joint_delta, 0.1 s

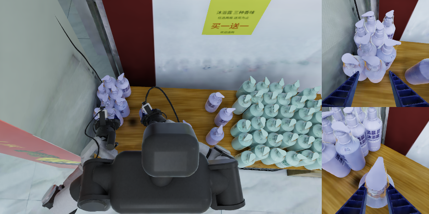R joints -27 -14 53 -99 4 53 -56, 400 83 192, 65 45 -62, 57 -82 0, 34. L joints 15 44 -20 -140 -9 63 37, 349 273 263, 79 7 -61, 9 -100 0, 60. Camera -40 3 1474, 34 -1 -94, -1 -100 0

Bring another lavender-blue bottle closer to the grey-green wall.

R498509503516507492502466 L500500500500500500500501
